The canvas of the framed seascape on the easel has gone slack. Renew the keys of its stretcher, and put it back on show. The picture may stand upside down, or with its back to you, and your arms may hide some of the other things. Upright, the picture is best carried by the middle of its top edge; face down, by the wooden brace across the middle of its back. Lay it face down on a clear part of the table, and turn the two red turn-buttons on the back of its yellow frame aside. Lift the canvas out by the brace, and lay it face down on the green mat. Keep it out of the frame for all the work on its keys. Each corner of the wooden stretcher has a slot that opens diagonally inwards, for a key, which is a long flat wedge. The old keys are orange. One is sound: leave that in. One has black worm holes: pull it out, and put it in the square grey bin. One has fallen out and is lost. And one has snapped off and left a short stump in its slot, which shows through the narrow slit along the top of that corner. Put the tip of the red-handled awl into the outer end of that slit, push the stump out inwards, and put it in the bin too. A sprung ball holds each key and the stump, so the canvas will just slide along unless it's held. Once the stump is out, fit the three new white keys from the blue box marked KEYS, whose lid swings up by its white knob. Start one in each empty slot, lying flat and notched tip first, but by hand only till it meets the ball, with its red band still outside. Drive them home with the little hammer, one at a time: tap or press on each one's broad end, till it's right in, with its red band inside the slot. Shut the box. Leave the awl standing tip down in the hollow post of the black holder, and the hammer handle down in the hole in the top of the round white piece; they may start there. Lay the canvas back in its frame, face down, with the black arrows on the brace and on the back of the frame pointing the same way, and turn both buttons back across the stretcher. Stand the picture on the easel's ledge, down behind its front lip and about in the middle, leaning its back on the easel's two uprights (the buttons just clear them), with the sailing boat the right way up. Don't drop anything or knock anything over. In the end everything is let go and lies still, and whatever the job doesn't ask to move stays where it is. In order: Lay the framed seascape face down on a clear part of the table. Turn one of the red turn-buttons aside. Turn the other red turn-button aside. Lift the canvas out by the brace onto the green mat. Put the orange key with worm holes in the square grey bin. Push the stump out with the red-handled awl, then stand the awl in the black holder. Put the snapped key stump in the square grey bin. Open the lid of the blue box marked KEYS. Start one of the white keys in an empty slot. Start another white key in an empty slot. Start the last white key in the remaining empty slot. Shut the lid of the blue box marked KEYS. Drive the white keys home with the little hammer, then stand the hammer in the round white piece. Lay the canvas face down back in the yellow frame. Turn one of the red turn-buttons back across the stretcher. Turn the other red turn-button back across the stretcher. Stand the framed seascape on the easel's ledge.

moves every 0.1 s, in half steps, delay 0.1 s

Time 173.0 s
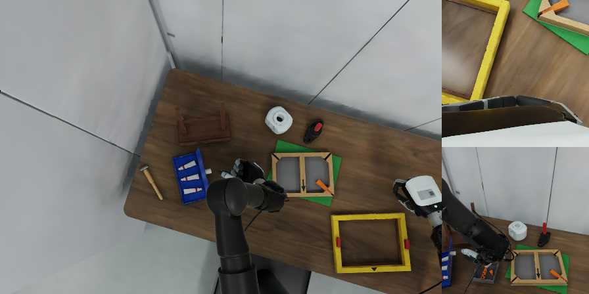C582 R645776252468594489468500595000e676754167 L498781270400504505505599516026e502700249

L508488509519480471500
L504490507520478468500
L503490508518476469500e465480489
L503490508516478469500e462480489
L503488512513478468500
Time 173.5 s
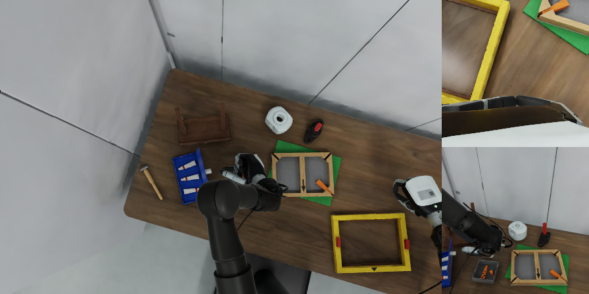C582 R645776252468594489468500595000e676754167 L501779272405529491524591533026e496695247

L500488512512478466500
L500486514511478465500
L496490512511476465500
L493492512511476465500
L489494509509476466500
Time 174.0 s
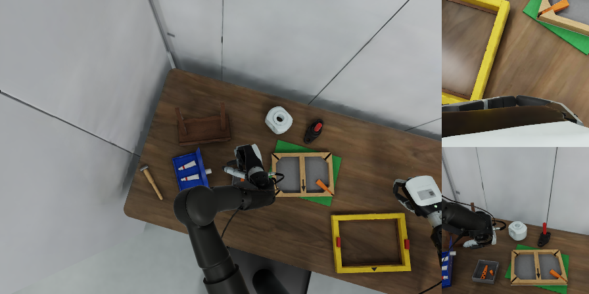C582 R645776252468594489468500595000e676754167 L504776276420556481543577548026e482695243

L487494509509476466500
L485494510512478466500
L485496510512478466500
L483500506510478467500
L481500507512478466500
